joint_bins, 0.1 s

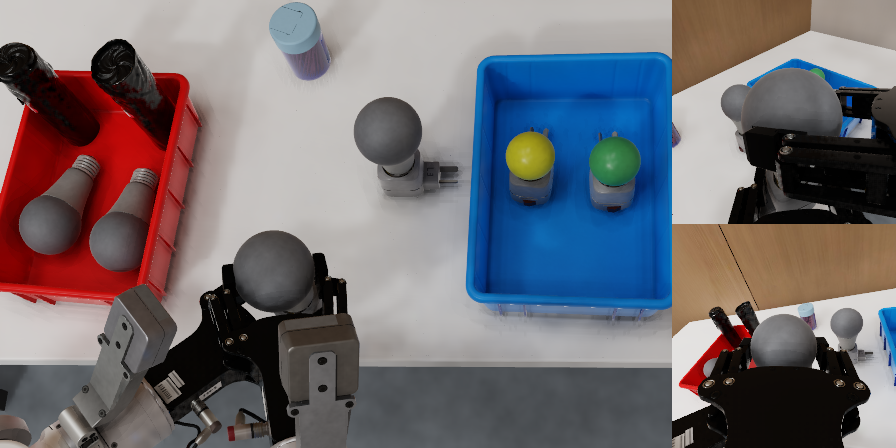R joints 13 21 -46 -112 45 12 -40, 502 -20 216, 93 27 -23, 20 -93 -30, 60. L joints -47 41 79 -93 -59 0 9, 507 -18 142, 65 -69 -32, -72 -69 1, 46. Camera 290 -214 870, 35 21 -91, 4 -98 -21

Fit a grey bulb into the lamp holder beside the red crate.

126 119 127 131 120 127 119 69 130 127 128 126 128 128 137 0
